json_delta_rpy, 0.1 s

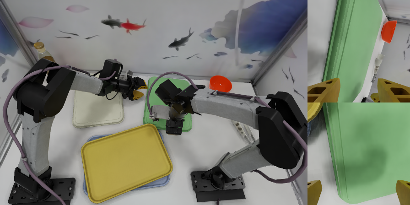R 239 -161 61, 27 -5 -96, 95 -14 28, 82. L 396 -40 61, 14 -89 -44, 20 -41 89, 41. Camera -119 1 707, 57 -11 -82, -7 -99 9

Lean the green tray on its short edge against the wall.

{"right": {"grip": 0.86}, "left": {"rotation": {"roll": 0.0, "pitch": -0.3, "yaw": -0.1}, "grip": 0.42}}
